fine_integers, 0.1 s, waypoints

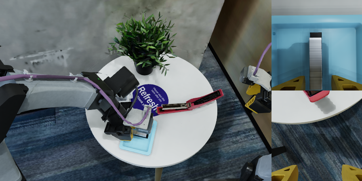R 254 -358 87, 15 44 -89, 94 -34 0, 42. L 180 4 20, -12 -42 -90, -97 26 1, 24. Camera -116 3 718, 54 -2 -84, -1 -100 1
25358,-35820,8747,-22957,-16172,-5623,4225,17989,391,1964,16801,-21798,3692,2371

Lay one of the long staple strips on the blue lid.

25385,-35817,8750,-23008,-16066,-5575,4222,17862,349,2152,16728,-21803,3704,2414
